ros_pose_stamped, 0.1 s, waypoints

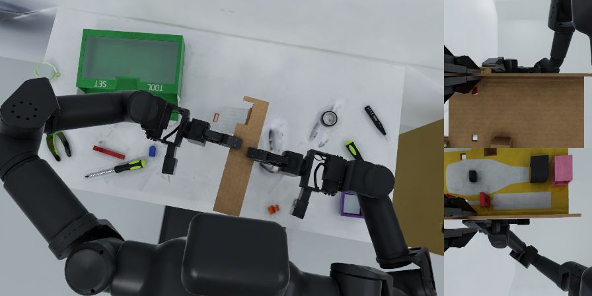R 276 -26 256, 9 100 2, -1 -2 100, 18. L 297 23 250, -10 -99 0, 1 0 -100, 4. Camera 153 29 1191, 13 3 -99, 17 -98 0
right_pose: {position: {x: 0.2757, y: -0.0264, z: 0.2565}, orientation: {x: 0.027, y: 0.700, z: 0.713, w: 0.035}}
right_gripper: {position: 0.0177}
left_pose: {position: {x: 0.2968, y: 0.0229, z: 0.2503}, orientation: {x: -0.039, y: -0.707, z: 0.705, w: 0.034}}
left_gripper: {position: 0.0041}

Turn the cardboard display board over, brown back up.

right_pose: {position: {x: 0.2747, y: -0.0267, z: 0.2521}, orientation: {x: 0.029, y: 0.707, z: 0.706, w: 0.033}}
right_gripper: {position: 0.0195}
left_pose: {position: {x: 0.2966, y: 0.0241, z: 0.2502}, orientation: {x: -0.037, y: -0.706, z: 0.706, w: 0.035}}
left_gripper: {position: 0.0000}
